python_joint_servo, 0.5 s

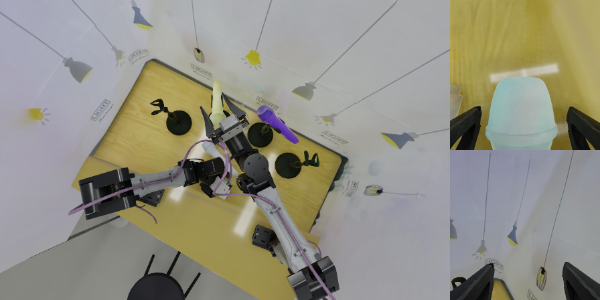R joints 46 96 65 44 -6 -7, 350 78 385, 59 77 24, 76 -63 14, 58. L joints -54 100 41 -3 30 45, 135 -19 23, -17 -62 -77, -96 28 -1, 74. Camera 205 -8 856, 9 4 -99, 35 -94 0
right.servo_j([0.801, 1.668, 1.138, 0.775, -0.109, -0.118])
right.gripper.move(0.058)
left.servo_j([-0.945, 1.751, 0.711, -0.048, 0.524, 0.786])
left.gripper.move(0.074)

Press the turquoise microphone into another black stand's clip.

right.gripper.move(0.060)
left.servo_j([-0.943, 1.753, 0.712, -0.037, 0.524, 0.767])
left.gripper.move(0.034)
